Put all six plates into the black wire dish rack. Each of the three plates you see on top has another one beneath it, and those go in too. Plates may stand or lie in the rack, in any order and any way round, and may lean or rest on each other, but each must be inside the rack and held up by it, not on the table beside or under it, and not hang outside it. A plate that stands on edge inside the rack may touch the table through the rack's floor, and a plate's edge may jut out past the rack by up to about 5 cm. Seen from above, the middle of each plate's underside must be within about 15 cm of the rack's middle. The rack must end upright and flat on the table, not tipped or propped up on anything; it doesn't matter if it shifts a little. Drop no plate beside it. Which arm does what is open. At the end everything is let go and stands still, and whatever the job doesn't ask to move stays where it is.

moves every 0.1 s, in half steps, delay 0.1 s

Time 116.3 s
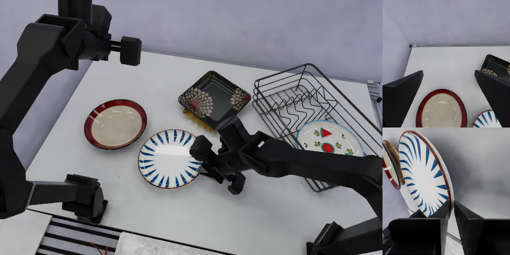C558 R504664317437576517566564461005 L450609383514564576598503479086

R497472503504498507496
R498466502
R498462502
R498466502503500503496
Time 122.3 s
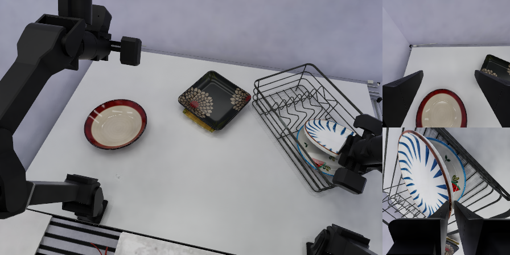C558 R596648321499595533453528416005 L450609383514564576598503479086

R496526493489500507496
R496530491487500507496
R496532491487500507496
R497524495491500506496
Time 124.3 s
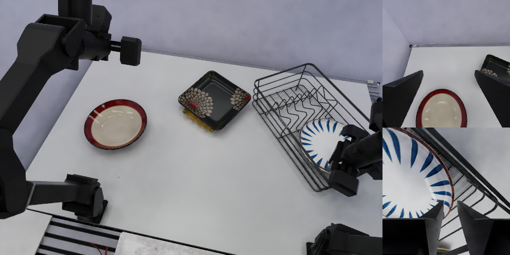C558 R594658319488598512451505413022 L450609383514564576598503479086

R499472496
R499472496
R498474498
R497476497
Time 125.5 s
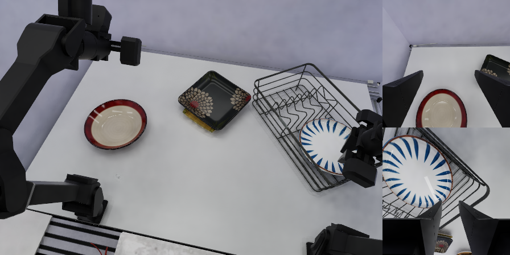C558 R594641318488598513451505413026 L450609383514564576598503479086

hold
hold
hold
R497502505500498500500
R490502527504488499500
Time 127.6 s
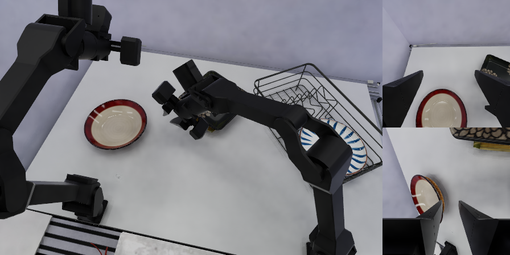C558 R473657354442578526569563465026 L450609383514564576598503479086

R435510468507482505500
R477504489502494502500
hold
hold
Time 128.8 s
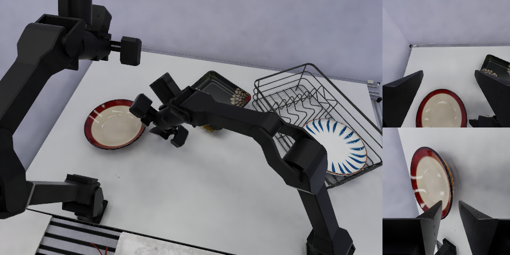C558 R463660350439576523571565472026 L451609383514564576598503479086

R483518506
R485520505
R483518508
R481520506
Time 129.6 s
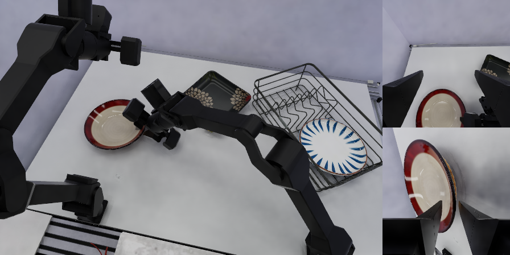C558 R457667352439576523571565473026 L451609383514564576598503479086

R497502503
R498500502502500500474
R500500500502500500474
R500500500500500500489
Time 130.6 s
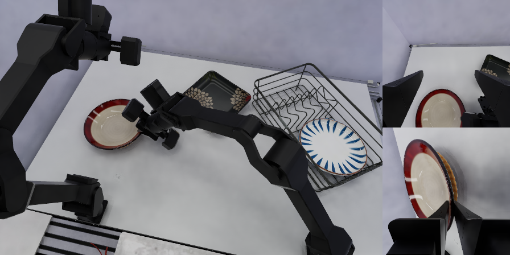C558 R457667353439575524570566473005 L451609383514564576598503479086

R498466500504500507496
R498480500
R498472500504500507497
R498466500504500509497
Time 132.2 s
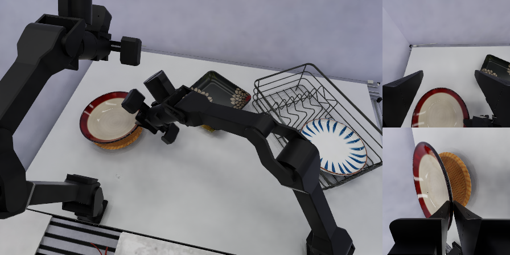C558 R457656353433569526564572475004 L451609383514564576598503479086

hold
hold
R507498503498504498497
R528486514498510498497
R558472530498520498497
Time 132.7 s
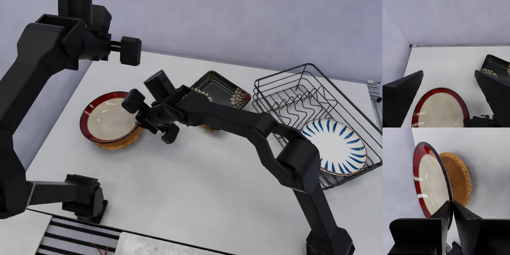C558 R458656353433570526565572474004 L451609383514564576598503479086

R592458545495530497497
R620448551495540495497
R646444547493548495497
R668442538493554495497
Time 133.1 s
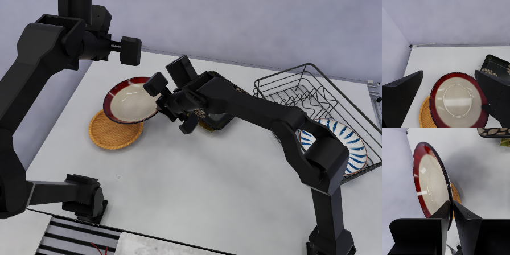C558 R480645363444573541557569455004 L451609383514564576598503479086

R689440527493558497497
R704444511493564497497
R711452491493566497497
R714460468493568497497
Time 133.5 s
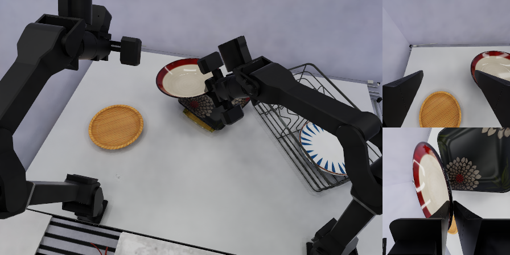C558 R519633366468576557534566432004 L451609383514564576598503479086

R709470446495570497497
R701478430498570498497
R686490417498568498497
R668502407498566498497
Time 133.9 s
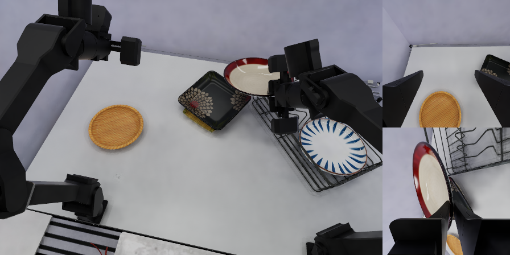C558 R555627355495577564504564423004 L451609383514564576598503479086

R646508401500562498497
R627514399502556498497
R606518406502550498497
R583520415502544498497
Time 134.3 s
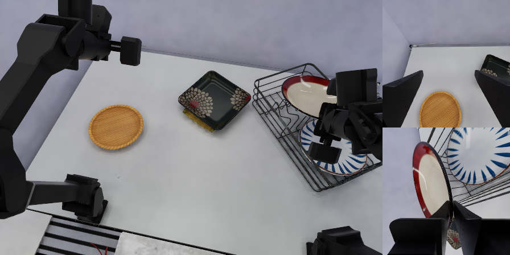C558 R583628336522576561474564428004 L451609383514564576598503479086

R562518431502536500497
R544514449502526500497
R524508472500514500497
R509502488
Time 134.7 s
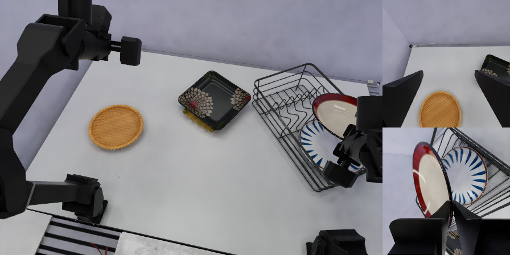C558 R594631323536576555459565437004 L451609383514564576598503479086

R503502497
R502500500
hold
hold
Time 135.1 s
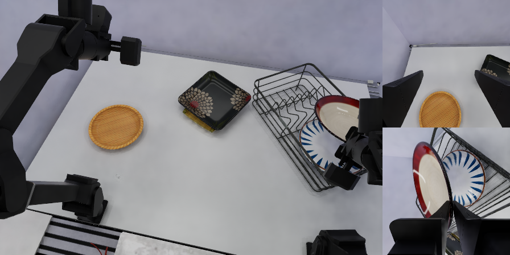C558 R595632323535576555459565437004 L451609383514564576598503479086

hold
hold
R502512500496502501497
R500526502491500504497
R500534502489500507497
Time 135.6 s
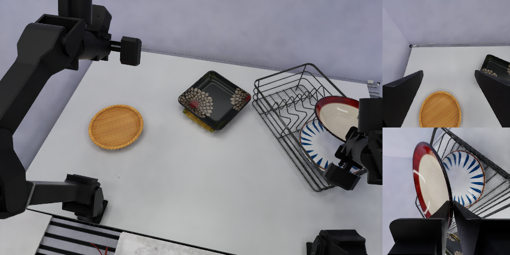C558 R595634323535577552458563435004 L451609383514564576598503479086

R500532502489500507497
R502520502493500504497
R502520502491500506497
R500526502489500507497
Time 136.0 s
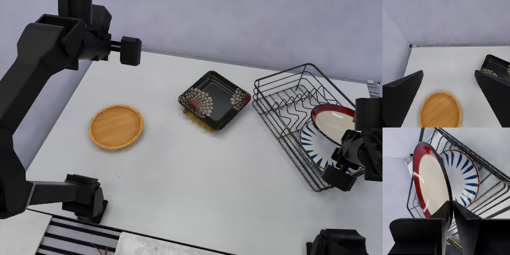C558 R595638323533581548455558432004 L451609383514564576598503479086

R498532500486500509497
R500532500485498507497
R500520500491498506497
R499520496491500506497
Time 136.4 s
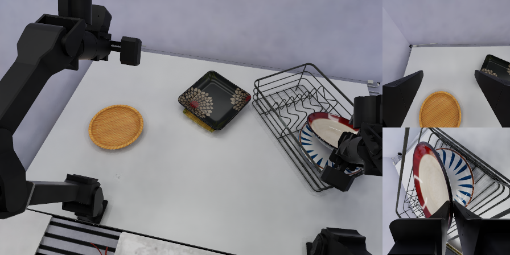C558 R595643323528587541453550427004 L451609383514564576598503479086

R496526493487500507497
R496530493486500509497
R496532491484500510497
R496522493489500507497
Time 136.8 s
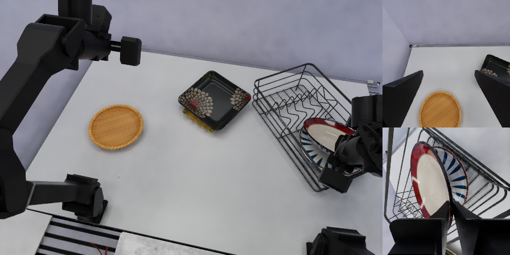C558 R595648322523591535450542424004 L451609383514564576598503479086

R496524493487500507497
R494532493484500510497
R494536491482500510496
R496536491482500510495
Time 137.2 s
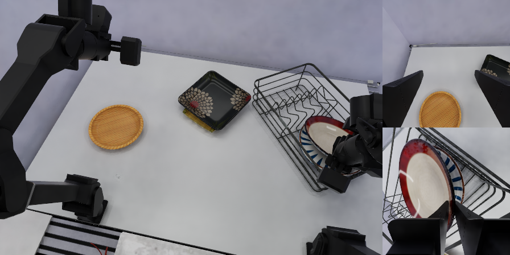C558 R594652322520594528448534422006 L450609383514564576598503479086

R496526491485498507494
R496518493489498507493
R497516495491500506492
R497514495493500504492
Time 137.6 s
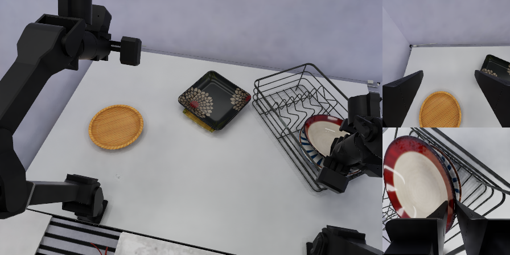C558 R594655322516596522447527419009 L450609383514564576598503479086

R497512495495500503492
R497510497497500503514
R499508496497500503514
R496496493496498501512
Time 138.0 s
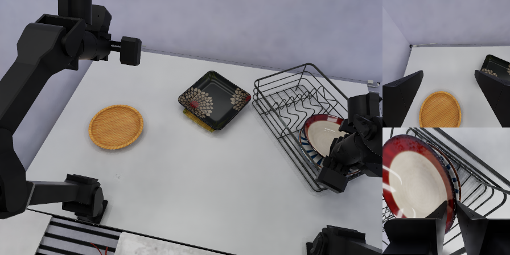C558 R594657321513597519447523419026 L450609383514564576598503479086

R496480493
R496474493
R494474491
R496484493
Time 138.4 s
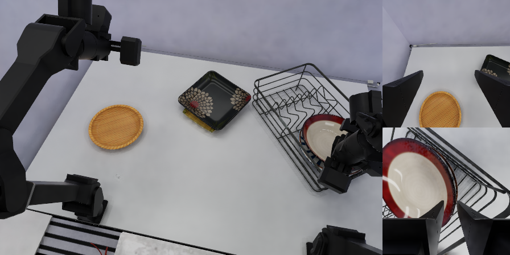C558 R593652320514597519448523418021 L450609383514564576598503479086

R499482494498500502508
R499478496498500502508
R497472497
R497474497
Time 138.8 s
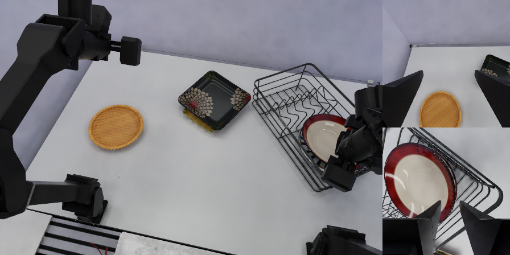C558 R593648319513597519447523418030 L450609383514564576598503479086

R497482497
R499494496
R499502496
hold
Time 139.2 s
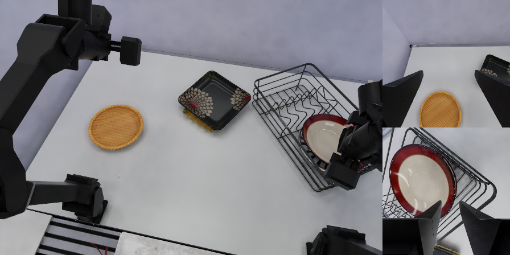C558 R593644319513597519447523418029 L450609383514564576598503479086

hold
R498504498
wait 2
R495500507500498500500
R484498530502490500500
R465492561506476499500
R443488591508464498500
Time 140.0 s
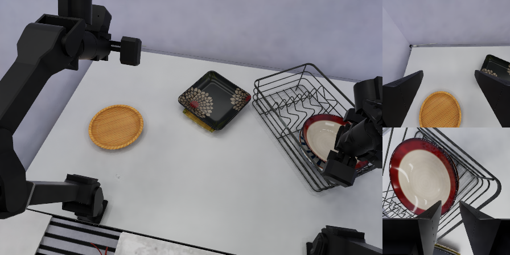C558 R591644323512597520451523416029 L450609383514564576598503479086

R415488614512454497500
R381492627514446499500
R345500629516440500500
R310508621516436500500
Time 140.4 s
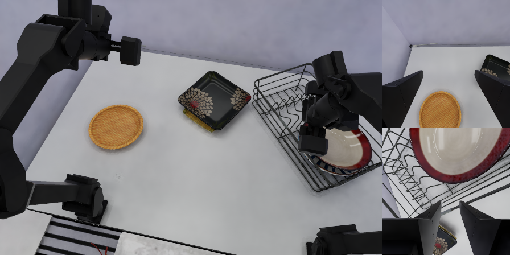C558 R567643349503595532486532406029 L450609383514564576598503479086

R275518602519432502500
R250528575519432502500
R235538542519432504500
R231544506518434506500
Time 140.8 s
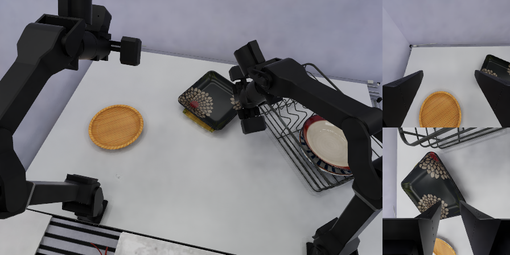C558 R526648363487591540524542413029 L450609383514564576598503479086

R241552470516438507500
R264552445514444507500
R295552427512450506500
R336544426512460506500
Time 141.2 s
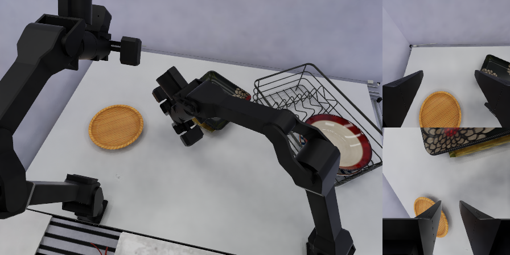C558 R472661354464585539558553438029 L450609383514564576598503479086

R381534437510470506500
R432522460505482503500
R475508487500494502500
R496502499
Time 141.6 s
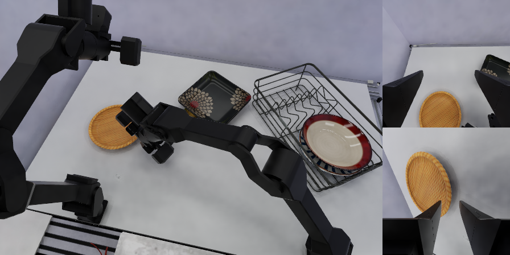C558 R456666345456582536564557448029 L450609383514564576598503479086

hold
hold
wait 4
R495508503
R485518505
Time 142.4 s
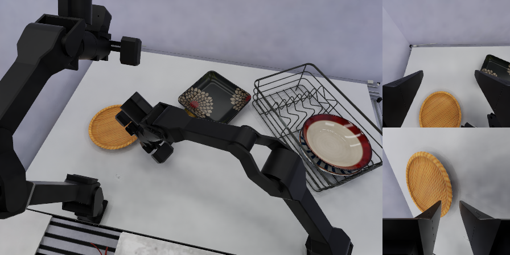C558 R456666346456582536564557448029 L450609383514564576598503479086

R482522510
R485514507
R488514509
R488518511
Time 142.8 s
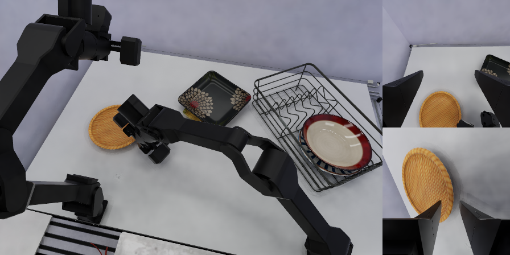C558 R453670347456582536564557448029 L450609383514564576598503479086

R488522511
R490518509
R492512508502500500490
R493508506502500500490
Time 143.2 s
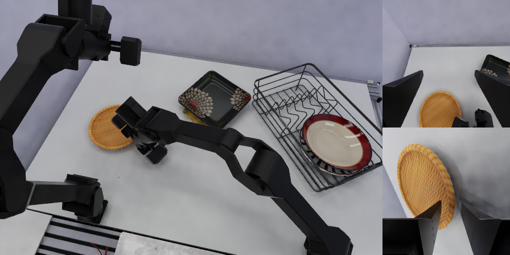C558 R450674349456583536564556448019 L450609383514564576598503479086

R495504503
hold
R501502504500500500481
R501498504500500500483
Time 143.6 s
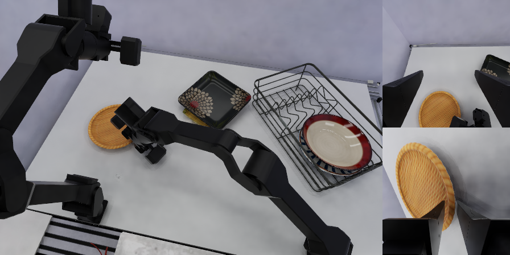C558 R450675349456582536564557449009 L450609383514564576598503479086

R500500502500500500492
R502502502500500500493
R502502500500500500493
R500490500506500507493
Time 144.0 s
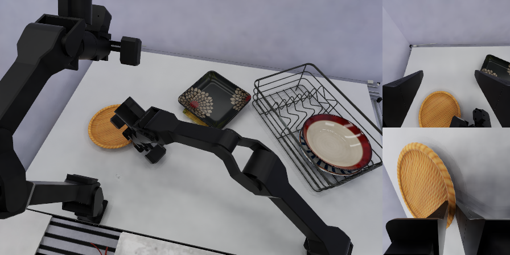C558 R450674349456582536564557449008 L450609383514564576598503479086

R500474500509500514493
R498468500515500519493
R496472501512500516493
R498472500511500514493
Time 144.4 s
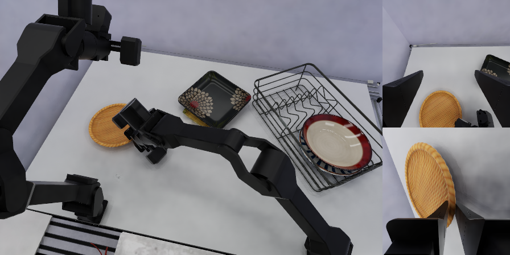C558 R450671350449576541559565452008 L450609383514564576598503479086

R500468502512500516493
R498464500515500519493
R496472501512500516493
R500488500506500507493
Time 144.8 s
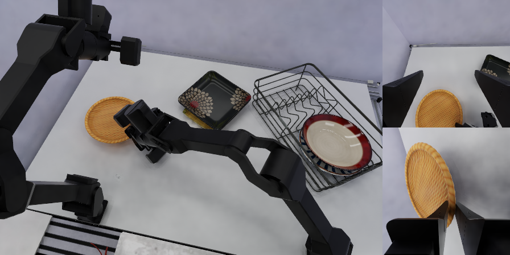C558 R450666350442567547552575458008 L450609383514564576598503479086

R498492500
R498494500
R500492502
R500494500
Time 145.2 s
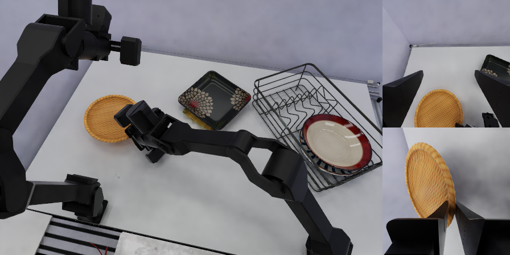C558 R450666350441565548551576459008 L450609383514564576598503479086

R498494500
hold
hold
hold
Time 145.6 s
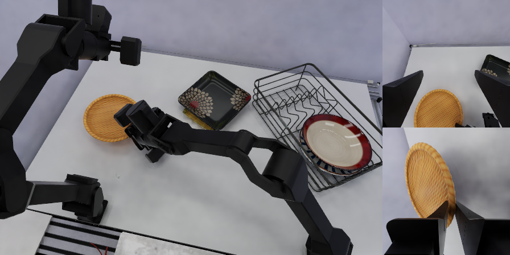C558 R449665350441565548550576459008 L450609383514564576598503479086

hold
R508496506500502500493
R527486519498506498493
R553472535498512498493
R583456551498520498493
R610446561498526498493
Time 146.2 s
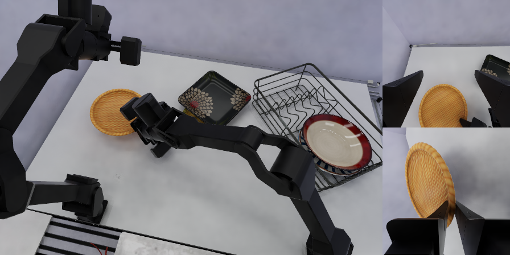C558 R459660356445566552548575455008 L450609383514564576598503479086

R637438563498532498493
R663434559498536498493
R683432549498540498494
R699434535498542498493
